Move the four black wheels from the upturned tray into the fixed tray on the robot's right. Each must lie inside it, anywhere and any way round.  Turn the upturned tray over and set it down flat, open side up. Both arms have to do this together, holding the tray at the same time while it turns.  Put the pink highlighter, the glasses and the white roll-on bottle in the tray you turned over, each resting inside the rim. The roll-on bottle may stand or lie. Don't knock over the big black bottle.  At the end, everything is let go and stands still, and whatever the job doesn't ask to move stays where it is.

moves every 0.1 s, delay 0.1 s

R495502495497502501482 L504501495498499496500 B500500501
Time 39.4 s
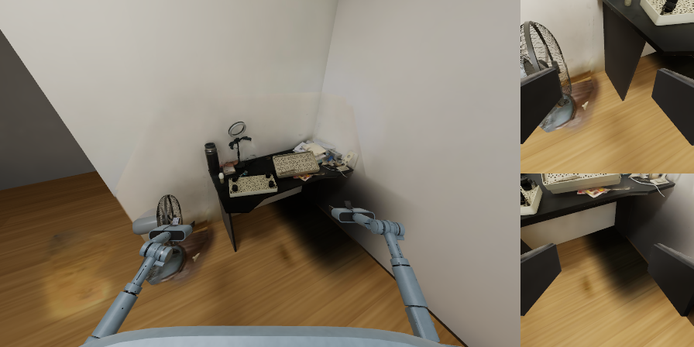C535 R606672413503557582600499497087e605650264 L396685401499558581600501500088e390654251 E500536

R487501491495503502482 L505501491497498491500
R476503482490506504500 L511501483494496484500
R467505474486509506500 L517502475491494478500
R458505467482512508500 L524502468487491471500
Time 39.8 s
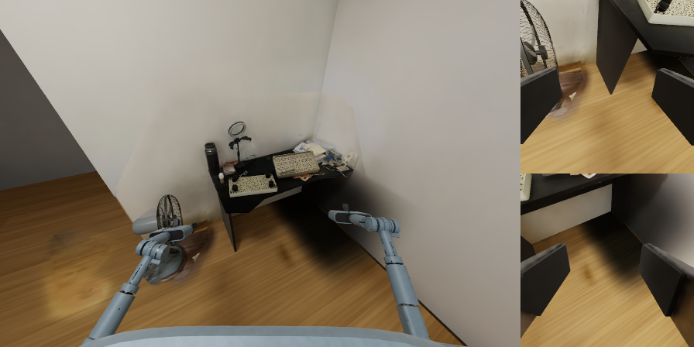C535 R598675404508570571599503487069e596650267 L402685394510565575597478506088e392654250 E500536

R451507462479514509500 L527502463483490468500
R448506461479514509500 L528500463481489469500
R446506461478513509500 L527501463479488470500
R448507461478513508500 L528500464477487471500
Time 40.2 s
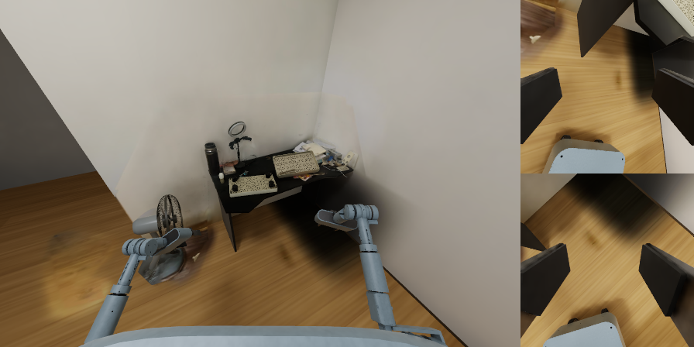C535 R581680388510589544594506465069e579646273 L414688378530576558578445530088e398654250 E500536

R449507461478514508500 L528501464475486473500
R453507465480513508500 L528500465473486475500
R459505470483511507500e488488515 L528501464471486477500e511498510
R469503478488507505500e499493512 L528501464470486480500e508498508
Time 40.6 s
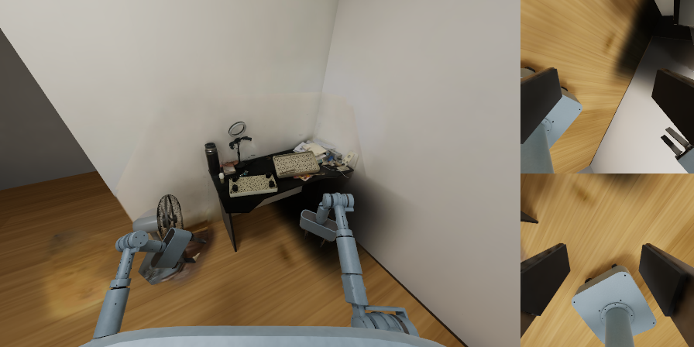C535 R560684370504599511584502445069e565639281 L428687361552578534543441568088e407654254 E500536

R481502486492505503500 L527502463469487483500
R490501493496503502500 L524502469472489486500
R495499500 L521501474476490489500e504499503
R498499501e512502504 L513501483483493493500e493501497
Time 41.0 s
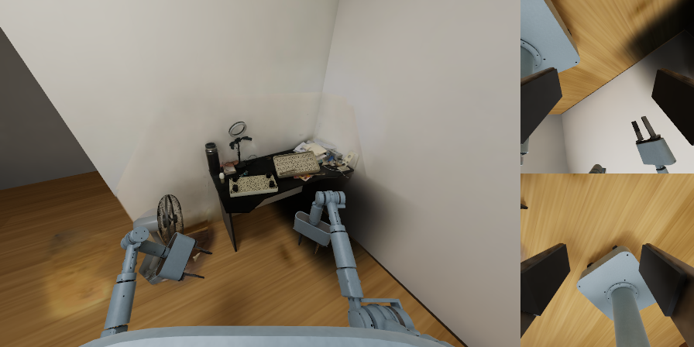C535 R554686365501600500580499439069e565637284 L441687345568572508514476596088e413653258 E500536

R498498501e515502505 L507502489490496496500
R500498502 L502502495495497498500
R500499502 Le495501498
R499499502 L498502501e494501498
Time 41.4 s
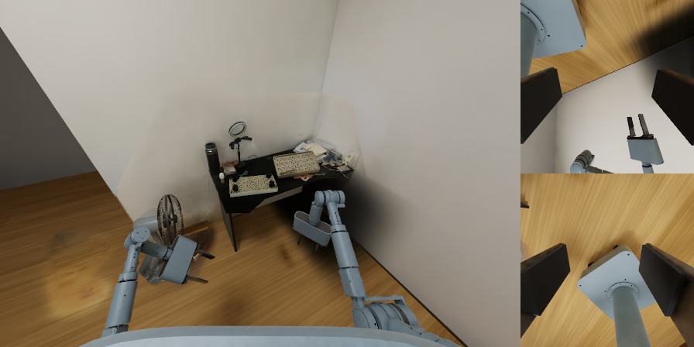C535 R553685364500600500580500440069e567638284 L443687341571570503511485598088e412653258 E500536

R499499501 L497502500
R498499501 L498501500
R499499501 L498502500
R499498502 L498502501
R498498502 L498501501
L497502500
L497502501
R499499501 L498501501
L498501501
L498502501
L498502501
L498501500
L498501500
L497502501
L497502501
L498501501
L498501500
L498502500
L498502501
L498501501
L497501501
L497502501
L498502500 B505501501
L498501500 B510501501
L498501501 B515501501
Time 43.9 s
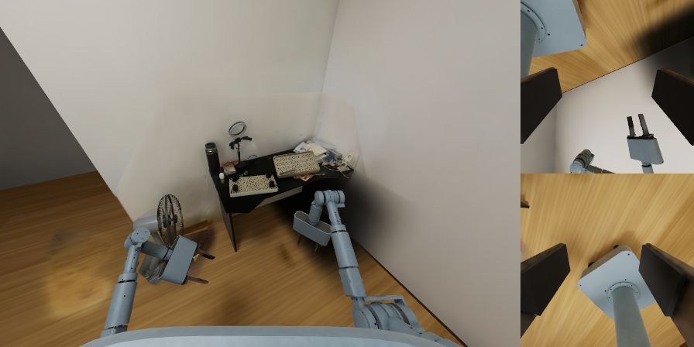C535 R552685365500600500580500440069e567638286 L443688342571570503511485598088e412653258 E500536

L498502501 B518502501
L498502501 B519502501
L498501501 B519503501
L497501500 B519503502
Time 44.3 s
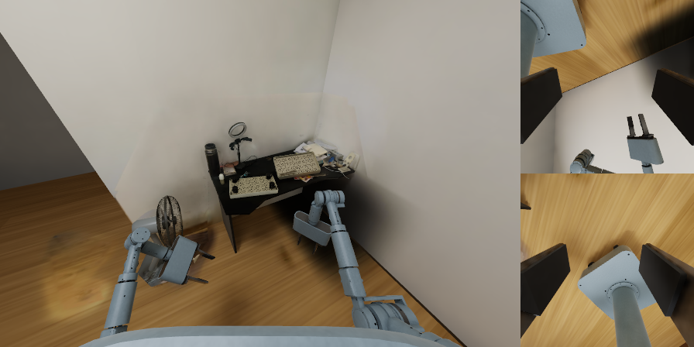C534 R554687369500600500580500439069e568639289 L444689346571570503511485598088e412654262 E500536

L497502500 B519503502
L498502501 B519502502
L498501501 B519502502
L498501501 B519502501
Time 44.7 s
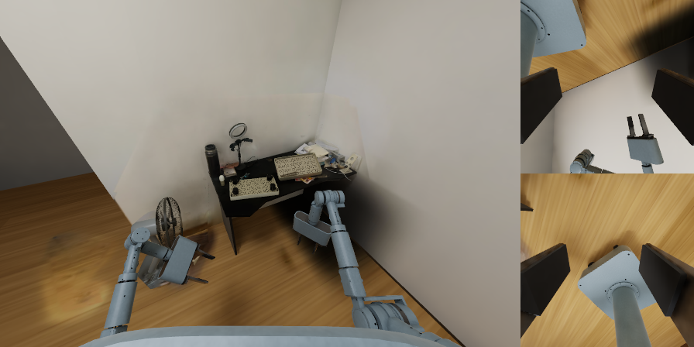C535 R553688364500600500580500440069e568641284 L444691340571570504510485598088e413656256 E500536

L498502501 B519503502
L498502501 B519503502
L498501500 B519503502
L497501500 B519503502
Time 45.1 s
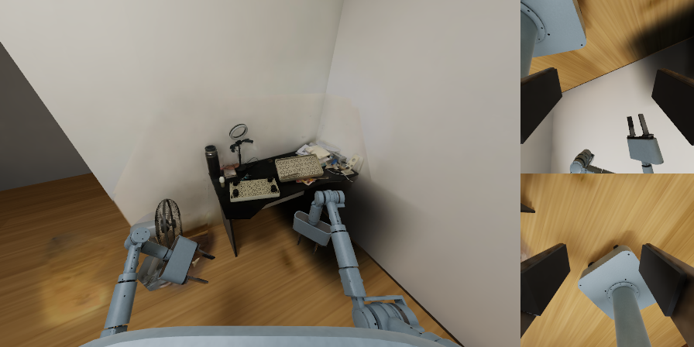C535 R555687367500600500580500440069e570639287 L446689343571570504510485598088e415654259 E500536

L497502501 B519503502
L498502501 B519502501
L498501501 B519502501
L498501501 B519502502
